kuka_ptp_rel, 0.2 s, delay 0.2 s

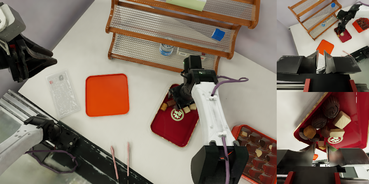R joints 32 140 119 -69 0 66, 375 -45 24, -1 0 -100, -58 -81 0, 36. L joints 15 54 88 -71 36 24, 207 283 372, 80 -36 -48, -40 -92 1, 20. Camera 150 -1 762, 24 14 -96, 53 -85 1

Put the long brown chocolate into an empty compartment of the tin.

R: PTP_REL {A1 -0.07, A2 0.08, A3 0.08, A4 0.02, A5 0.17, A6 0.43}
R: GRIP(37.0)
L: GRIP(19.8)
